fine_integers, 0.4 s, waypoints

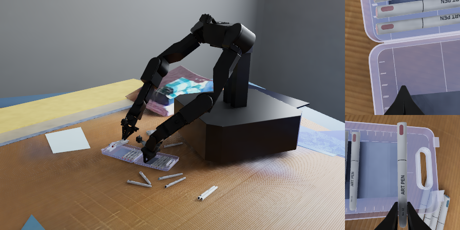R 549 -122 72, 52 24 -82, 67 -71 22, 11. L 483 96 15, 30 -31 -90, -79 -61 -6, 0. Camera 908 1682 881, -32 -88 -34, -94 35 0
54932,-12236,7193,-27408,-11903,-9366,1087,48285,9602,1545,26221,-13086,6323,0

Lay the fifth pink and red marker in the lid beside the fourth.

55033,-12202,5981,-27547,-12175,-9214,0,47717,9782,1060,26403,-13044,5888,0
